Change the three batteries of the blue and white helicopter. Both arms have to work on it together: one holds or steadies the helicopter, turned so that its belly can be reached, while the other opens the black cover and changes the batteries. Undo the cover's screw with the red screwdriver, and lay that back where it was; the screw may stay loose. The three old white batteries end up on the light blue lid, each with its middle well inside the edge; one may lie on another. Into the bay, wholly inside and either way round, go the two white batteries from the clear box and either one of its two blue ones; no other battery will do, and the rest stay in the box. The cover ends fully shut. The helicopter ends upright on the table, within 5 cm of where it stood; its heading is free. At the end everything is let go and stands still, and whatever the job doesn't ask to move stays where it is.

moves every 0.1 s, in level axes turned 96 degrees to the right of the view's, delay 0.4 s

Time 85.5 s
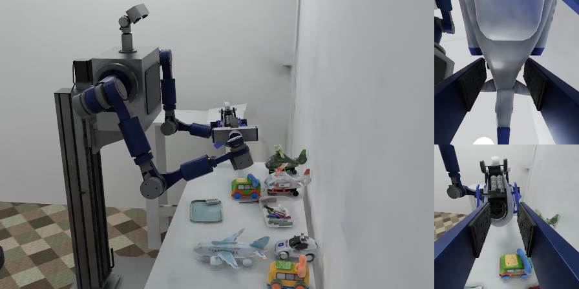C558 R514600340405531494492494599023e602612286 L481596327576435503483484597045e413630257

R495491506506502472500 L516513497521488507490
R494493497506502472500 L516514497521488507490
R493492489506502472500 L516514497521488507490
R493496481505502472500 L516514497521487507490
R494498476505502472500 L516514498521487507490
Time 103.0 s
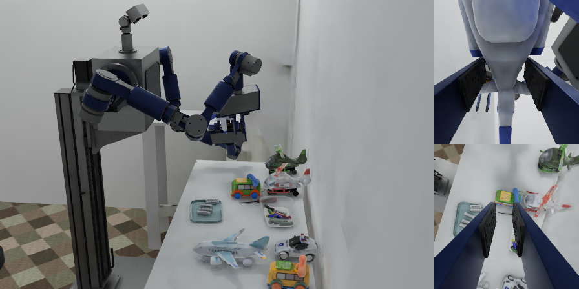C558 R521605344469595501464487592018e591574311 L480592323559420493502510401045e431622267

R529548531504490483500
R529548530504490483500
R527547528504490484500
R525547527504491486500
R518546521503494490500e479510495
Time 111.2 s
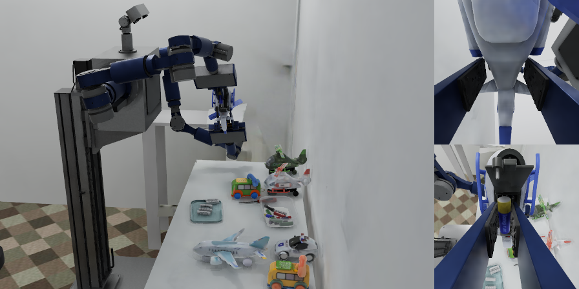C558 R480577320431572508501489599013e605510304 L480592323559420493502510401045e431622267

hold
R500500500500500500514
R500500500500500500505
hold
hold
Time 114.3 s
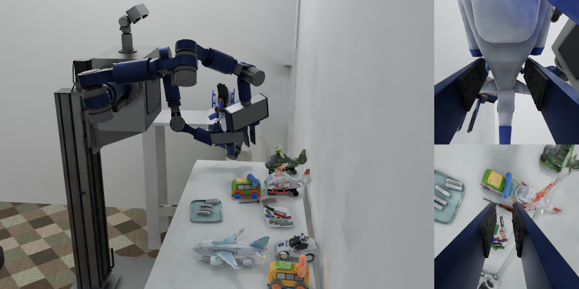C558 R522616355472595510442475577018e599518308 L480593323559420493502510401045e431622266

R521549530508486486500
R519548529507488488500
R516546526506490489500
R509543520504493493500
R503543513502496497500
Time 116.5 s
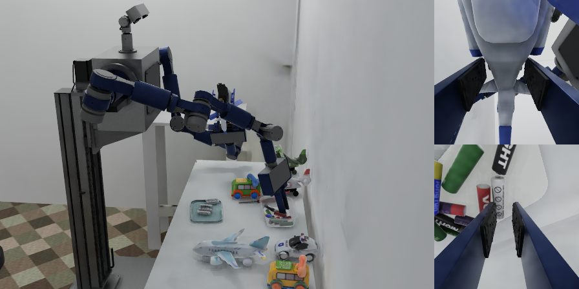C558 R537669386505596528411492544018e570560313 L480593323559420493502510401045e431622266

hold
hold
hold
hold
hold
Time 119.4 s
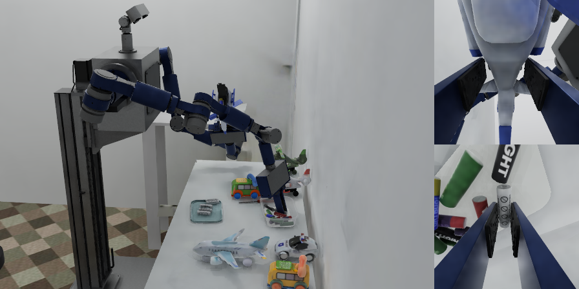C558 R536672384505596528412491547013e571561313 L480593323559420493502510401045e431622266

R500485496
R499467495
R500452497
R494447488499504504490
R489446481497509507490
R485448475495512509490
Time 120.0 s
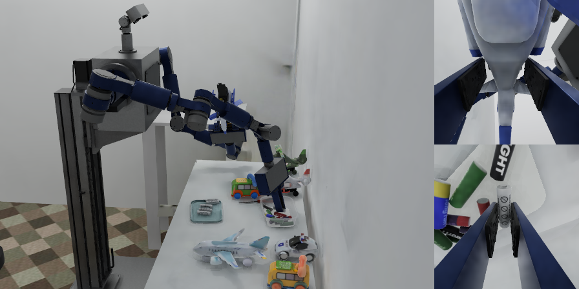C558 R536663381505596527412491546013e574551313 L480593323559420493502510401045e431622266

R482450470494513511490
R481452468494514511490
R481451468494515511490
R481451468494514511490
R481451467494514512490
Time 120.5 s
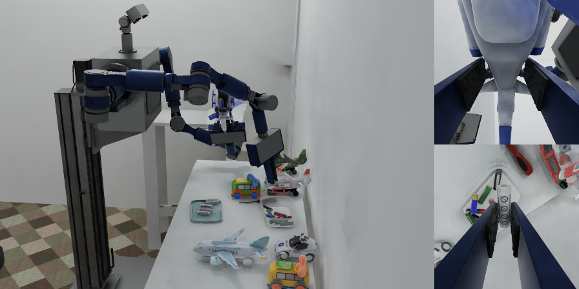C558 R528635368494598519425483564013e583529312 L480593323559420493502510401045e431622266

R481452468494515512490
R481452468494515511490e514467481
R480451467493515511490e514467479
R480451467493514512490
R481451467494514512490
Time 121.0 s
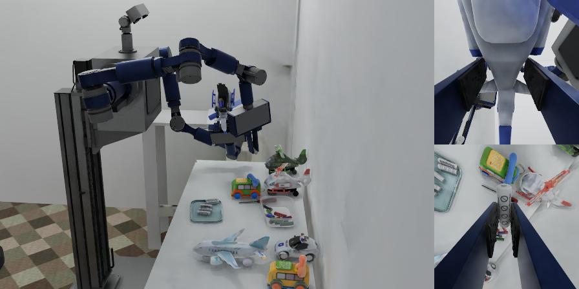C558 R517610350476596511451478585013e593511304 L480593323559420493502510401045e431622266

R481451467494515512490
R480454469495514511490
R479457470495513510490
R477468477495511509490
R475478482496509507490
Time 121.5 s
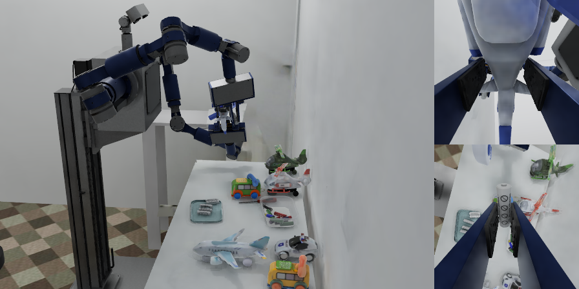C558 R507586333459591508479482596013e599498295 L480593323559420493502510401045e431622266

R471496491498506504490e479492494
R467511499499502502490e469499503
R473516502
R480513503
R490507502
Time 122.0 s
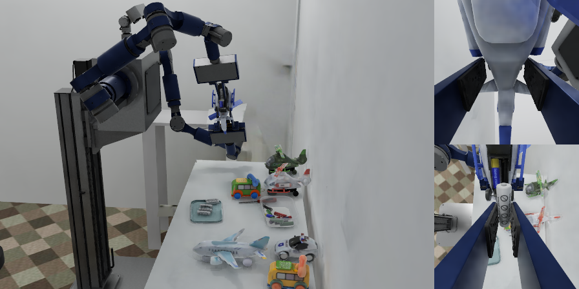C558 R492573322447584510500488599013e598491288 L480593323559420493502510401045e431622266

R498502500
hold
hold
R496503499
R492507499499501499490
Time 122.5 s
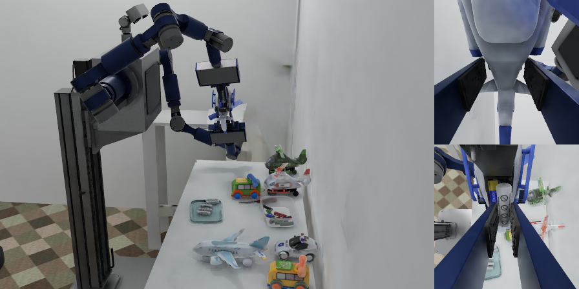C558 R485577323447584510500488599013e589492289 L480593323559420493502510401045e431622266

R491508499
R492507499
R493506500
R493506501
R496503500
hold
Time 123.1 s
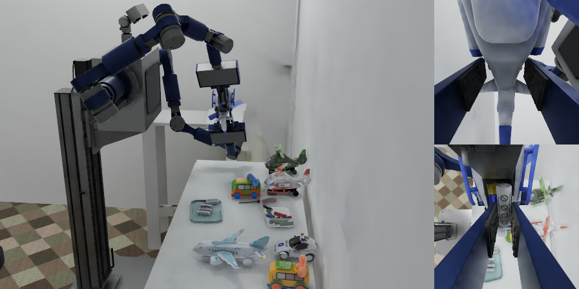C558 R482580323448585510501489599013e586492290 L480593323559420493502510401045e431622266

R500500500499500500514
R500500500499500500505
hold
hold
hold
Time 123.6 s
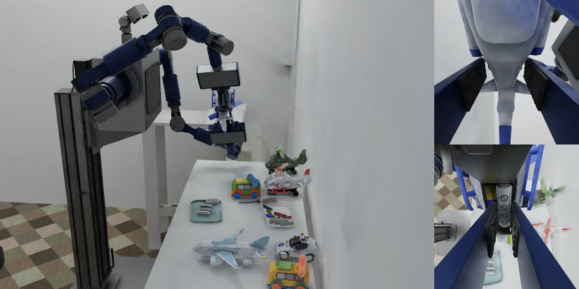C558 R480582324448585509501490599021e584493291 L480593323559420493502510401045e431622266

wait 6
R504494499500499504500
R509488497500499508500
R515479496500499512491
R519472494500499514491
R514466496500500509500
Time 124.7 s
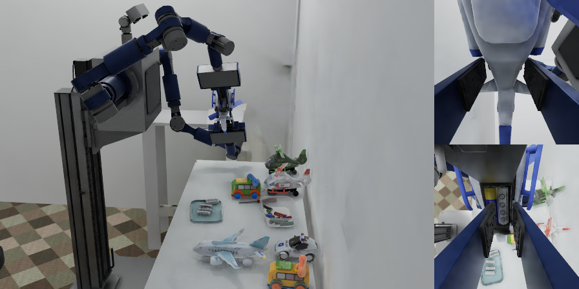C558 R481580323444583508500490600018e590494291 L480593323559420493502510401045e431622266

R509463497
R490466497
R473472497
R469484498e468489491
R470495499e468492494
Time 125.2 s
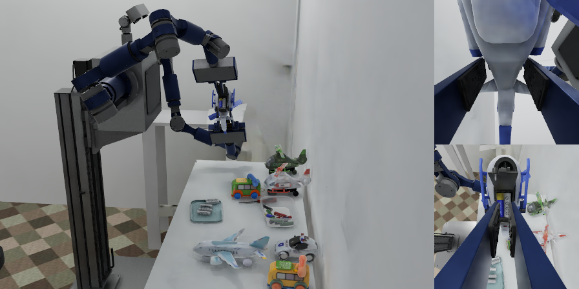C558 R487566320433574508500490599009e603493290 L480593323559420493502510401045e431622266

R476510499
R483522501
R497520501
R508514501
R514510502
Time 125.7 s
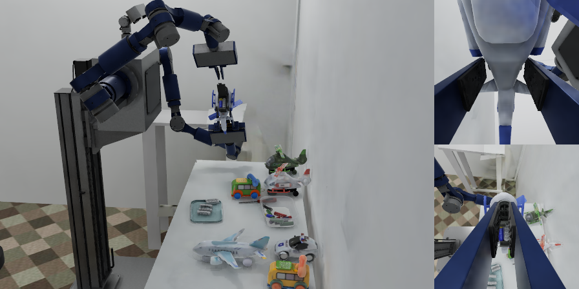C558 R473559320432573508501490599008e594490287 L480593323559420493502510401045e431622266

R518509501
R516512502
R515516502
R511519502e507504503
R508520502e504505504
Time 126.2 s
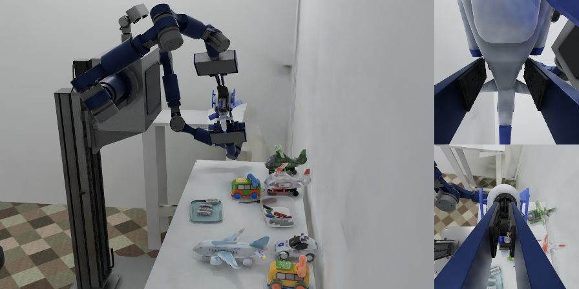C558 R476567320432573508501490599008e594492290 L480593323559420493502510401045e431622266

R505520502
R502519502
R499515501
R497511501
R496509501
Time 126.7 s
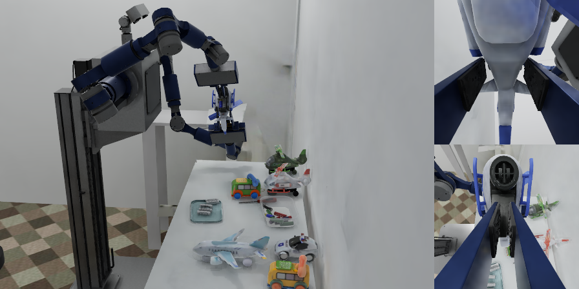C558 R482576322432573508501490599008e598495292 L480593323559420493502510401045e431622266

R496508501
R498504500
hold
hold
hold
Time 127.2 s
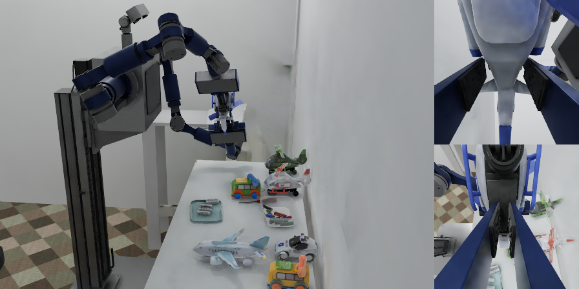C558 R480582322432573508501490599008e597497295 L480593323559420493502510401045e430623266

R506494499
R512487499
R522482499
R531480498
R539489499 L499504501503501507490
R544499500 L497507502507502513490
R547505500 L495512505511502520490
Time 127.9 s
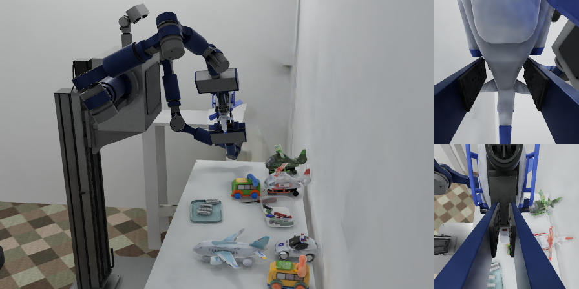C558 R488578322433574508501490600008e605497292 L480593323559420493502510400045e428622268

R549507501 L494516507514503526490
R539506501 L493516508515503528490
R527504501 L492517508515503528490
R514502500 L492517507516503528490
R504501500 L491516508516503529490
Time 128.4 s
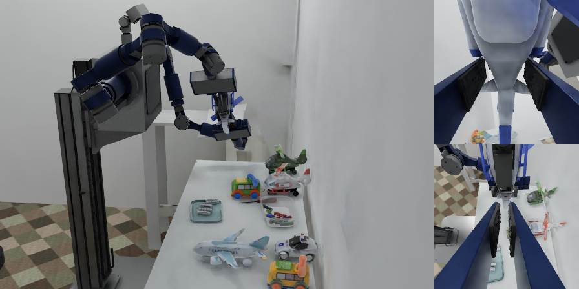C558 R511578321433574508501490599008e622497286 L478598325581447477491527404045e419621274

L491517508515503528490
L491517509515503528490
L491516509515503528490
L491516508515504528490
L490516508515504528490
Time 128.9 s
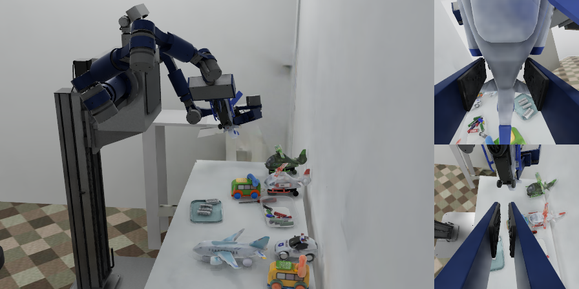C558 R517579321433574508501490600008e630499283 L474608328593504464466542416045e406613287

L490516509516503528490
L490516510516503528490
L490516510515503528490
L490516509515503528490
L490514509516503527490
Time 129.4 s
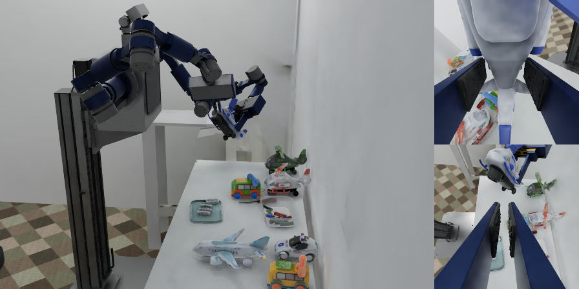C558 R517579321433574508501490600008e630499283 L470616332576555466441540430045e400604296

L490515509516503527490
L490517510515503527490e517488509
L492521508512503523490e517494505
L492524507511503521490
L494529505509502516490
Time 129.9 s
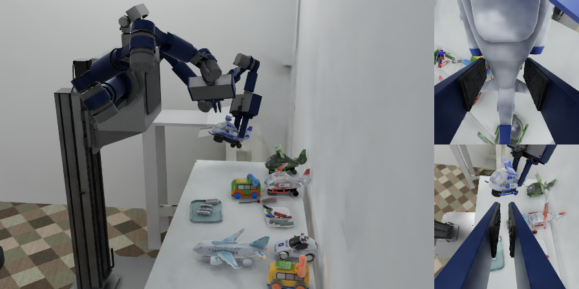C558 R517579321433574508501490600008e630499283 L464626337530595487419518444045e403596303

L496534504507501512490
L497542503503500506490
L499549501
L499540500e502524483
L499529499e506521484
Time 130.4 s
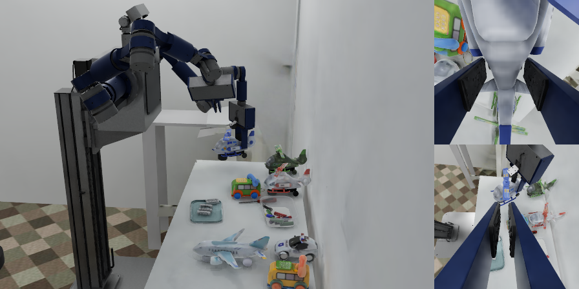C558 R517579321433574508501490600008e630499283 L461639340500600504414502449045e408596304

L500515499
L500504500
hold
hold
L500506500
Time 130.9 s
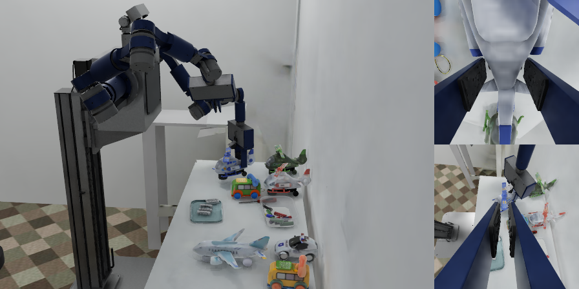C558 R517579321433574508501490599008e630499283 L461657340498600503414500449045e409604298

L500512500
L499511500
L499509500e506508492
L500507500e508509492
L500506499
L500503500
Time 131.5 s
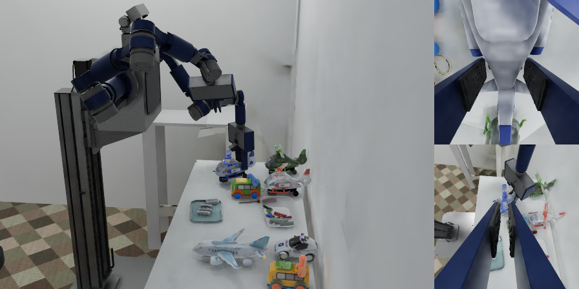C558 R517579321433574508501490599008e630499283 L461660340499600503414501449045e409605297

hold
hold
hold
L499500500500500501516
L500500500501500501516
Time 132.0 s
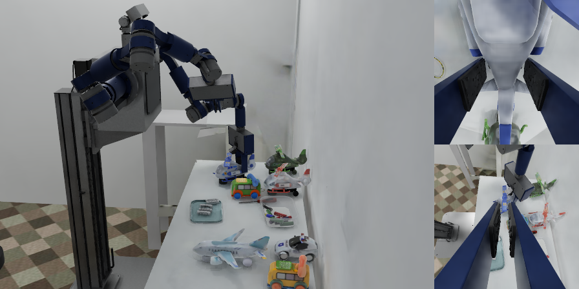C558 R517579321433574508501490599008e630499283 L461662341499600504414501450045e410608295

L500500500501500500511
hold
hold
hold
L500491499
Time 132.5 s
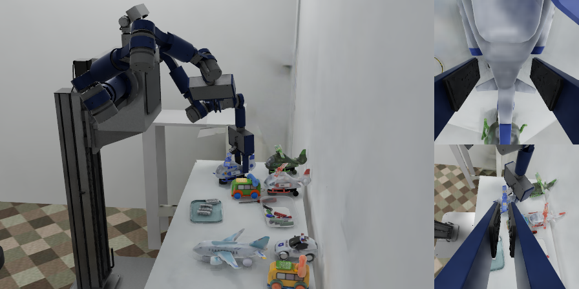C558 R517579321433574508501490599008e630499283 L461662341498600504414501449062e411607295

L500482499
L501471498
L501461499
L501456499
L501453499e515483511
L501460500e514485509
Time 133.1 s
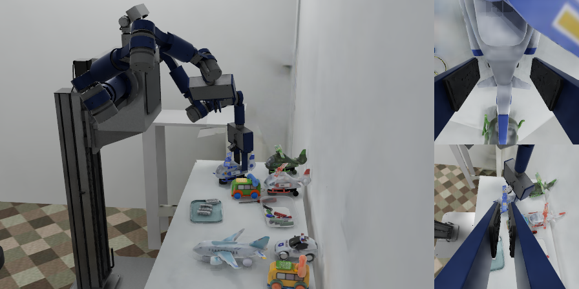C558 R517579321433574508501490599008e630499283 L461653340498600504414500449061e412605297

L501468500
L501483501
L501496501
hold
hold
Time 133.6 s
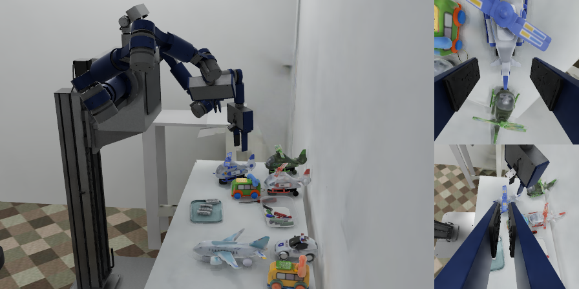C558 R517579321433574508501490599008e630499283 L461634339498600504414500450061e416599301

hold
hold
hold
hold
hold
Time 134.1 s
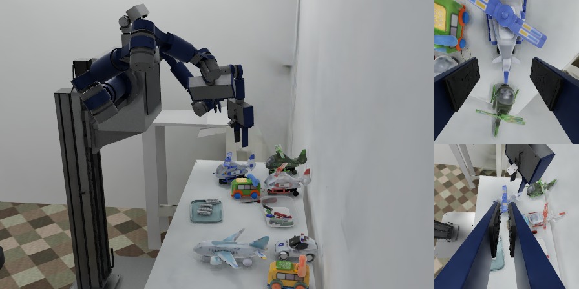C558 R517579321433574508501490599008e630499283 L461632340498600505414501450061e417597302

hold
hold
hold
hold
hold
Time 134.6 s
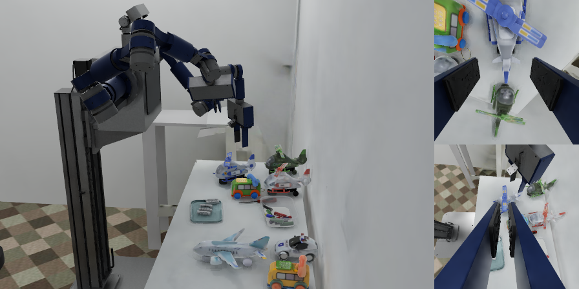C558 R517579321433574508501490599008e630499283 L461632340498600505414501450061e417597302

hold
